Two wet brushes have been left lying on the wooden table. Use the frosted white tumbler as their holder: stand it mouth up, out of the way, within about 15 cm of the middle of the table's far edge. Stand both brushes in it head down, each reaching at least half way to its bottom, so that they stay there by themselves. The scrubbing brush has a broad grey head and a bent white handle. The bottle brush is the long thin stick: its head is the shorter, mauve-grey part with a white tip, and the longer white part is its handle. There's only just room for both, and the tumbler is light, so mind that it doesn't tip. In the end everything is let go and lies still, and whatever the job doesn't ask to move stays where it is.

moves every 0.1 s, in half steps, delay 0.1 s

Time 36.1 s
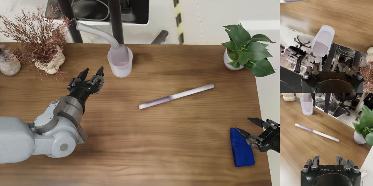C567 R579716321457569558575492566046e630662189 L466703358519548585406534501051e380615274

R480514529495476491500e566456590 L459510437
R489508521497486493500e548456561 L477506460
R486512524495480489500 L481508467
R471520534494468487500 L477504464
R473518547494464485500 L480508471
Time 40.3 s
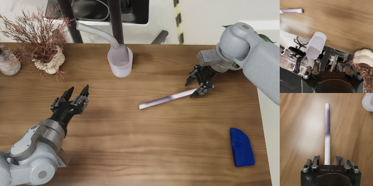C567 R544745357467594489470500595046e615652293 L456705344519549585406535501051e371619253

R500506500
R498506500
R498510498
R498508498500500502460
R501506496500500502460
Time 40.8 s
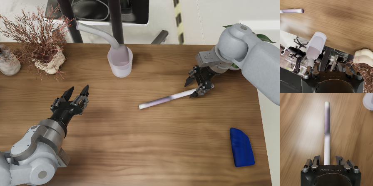C567 R544747358467594490470500595040e615651293 L456705344519549585406535501051e371619253

R500502498500500500466e502492502
R502500498500500500485e501492504
R502502498498500500485
R500502498500500500485
hold
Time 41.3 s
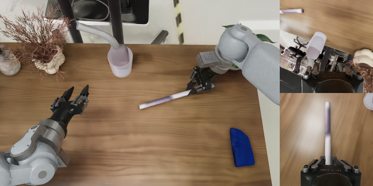C567 R544747357467594489470500595016e615650293 L456705344519549585406535501051e371619253

hold
hold
hold
R502488498
R502474500
R495450503502498498490
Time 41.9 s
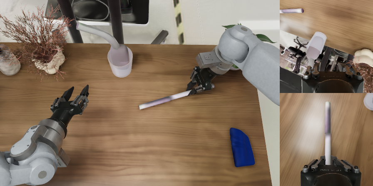C567 R544746357467594489470500595016e615650293 L456705344519549585406535501051e371619253

R489434505507496497490
R477434509517488494490
R466442509524482489490
R457448506528478488490e500460514
R453450505530474486490e495458518
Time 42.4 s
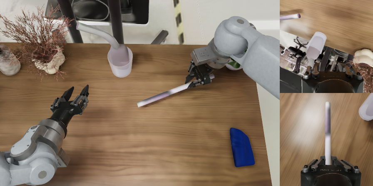C567 R540733359474597499462491592016e618643294 L456705344519549585406535501051e371619253

R455450506531474484490
R453450505528476486490
R451452503528476486490
R453452505530476486490
R451452503530476486490
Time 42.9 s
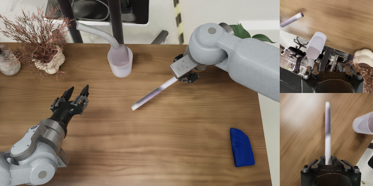C567 R530722361486597521442475577016e615635298 L456705344519549585406535501051e371619253

R453452503528476486490
R453452503528476486490
R455452506530476486490
R455454504529476484490
R455454502529476484490
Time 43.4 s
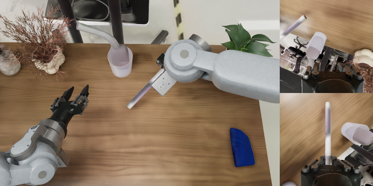C567 R520710363492589544424466555016e610627303 L456705344519549585406535501051e371619253

R453452503528476486490
R455454502528476486490
R457452504531476484490
R457454504529476484490
R455454504529478484490e465482515
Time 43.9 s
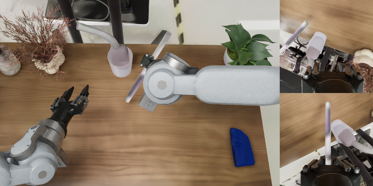C567 R509698365492575565410466529017e601619308 L456705344519549585406535501051e371619253

R457454504529478484490e466486513
R456458500528476486490
R457456504528478486490
R457456504529478484490
R457454504529478484490e473488508
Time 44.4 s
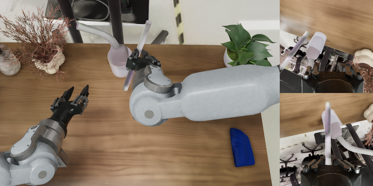C567 R498686367487557581403475502017e592613311 L456705344519549585406535501051e371619253

R459454504529478484490e479498505
R459460502528478486490
R457460502529478484490
R459456504529478484490
R467462505522482487490e496508501
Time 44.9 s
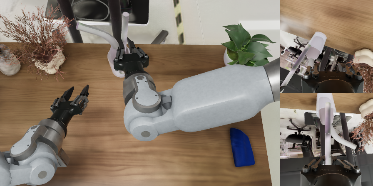C567 R489676369477538590403489480017e586610313 L456705344519549585406535501051e371619253

R475474503518486490490e506522501
R490490501507494497490
hold
hold
hold
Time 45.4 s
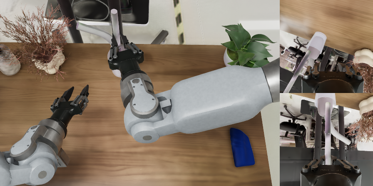C567 R484670370471529591405499470017e586611313 L456705344519549585406535501051e371619253

hold
R494506511
R493514521
R497534524
R497548518e497554504
R499560510e502568502
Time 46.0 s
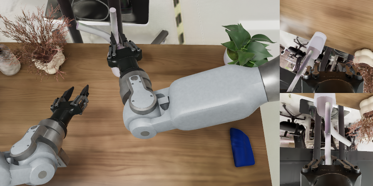C567 R482674373470528591405499469017e585614314 L456705344519549585406535501051e371619253

R501564506
R503562505
R502558502
R502540502e507554493
R502532502e511558492
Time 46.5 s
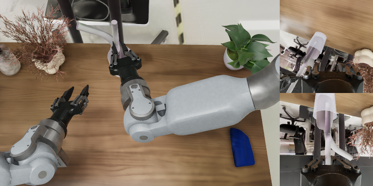C567 R482687374470529591405499469017e584626314 L456705344519549585406535501051e371619253

R504532503
R502530502
R499522504
R500520502e505536493
R500516502e510538489
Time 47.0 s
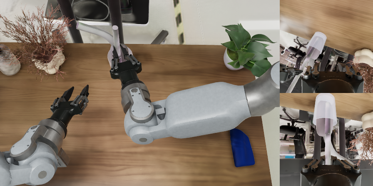C567 R482694374470529591405499469017e585634312 L456705344519549585406535501051e371619253

R504518503
R504514503
R502514502
R502512502e505526493
R500508502e505524493
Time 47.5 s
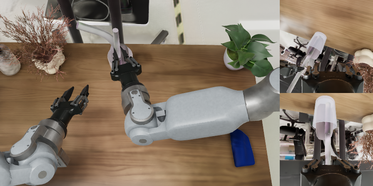C567 R482697374470529591405499469017e586639311 L456705344519549585406535501051e371619253

R502504500
hold
hold
hold
R502500502500500498530
R502500500500500498530
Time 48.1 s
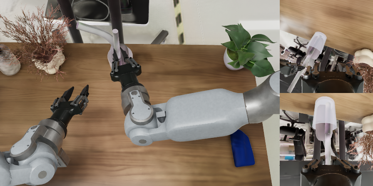C567 R482698374470529591405499469018e587642310 L456705344519549585406535501051e371619253

R502500500500500500524
R500500500500500500508
hold
hold
hold
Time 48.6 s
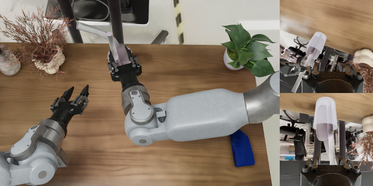C567 R482698374470529591405499469045e587642310 L456705344519549585406535501051e371619253

hold
R504498488
R507496477
R515494454
R519492440e526524486
R513496449e525530483
R513502455
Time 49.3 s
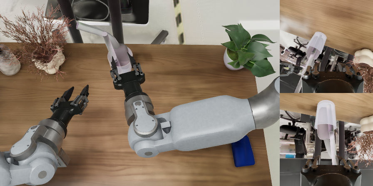C567 R485696366470528591405500469045e590644309 L456705344519549585406535501051e371619253

R512496459
R510496461
R509500467e517532482
R508500475e519538479
R509504483
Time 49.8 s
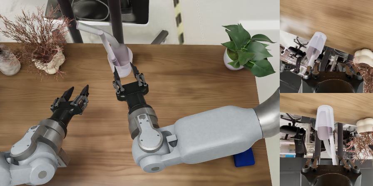C567 R488694357470528591405500469045e594648306 L456705344519549585406535501051e371619253

R506500487
R506500487
R504500484e510528483
R504502484e513536480
R506504485
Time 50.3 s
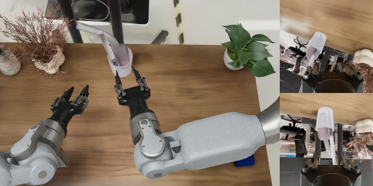C567 R489694354470528591405500469045e596652304 L456705344519549585406535501051e371619253

R506500489
R503500494
Re503516490
Re503516490
R502502498
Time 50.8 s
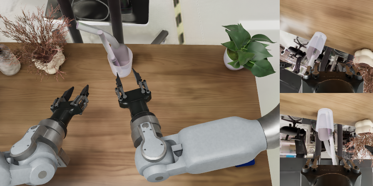C567 R489694352470529591405500469045e597655301 L456705344519549585406535501051e371619253

hold
hold
hold
hold
hold
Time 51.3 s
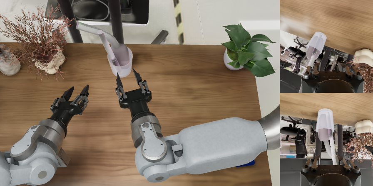C567 R490694352470529591405500469045e598656301 L456705344519549585406535501051e371619253

hold
hold
hold
hold
hold
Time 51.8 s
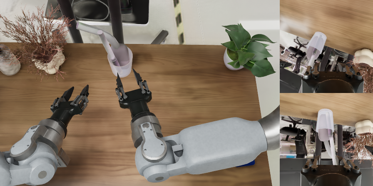C567 R490694352470529591405499469045e598656301 L456705344519549585406535501051e371619253

hold
hold
hold
hold
hold
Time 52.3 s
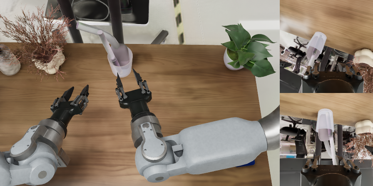C567 R490694352470529591405499469045e598656301 L456705344519549585406535501051e371619253

done
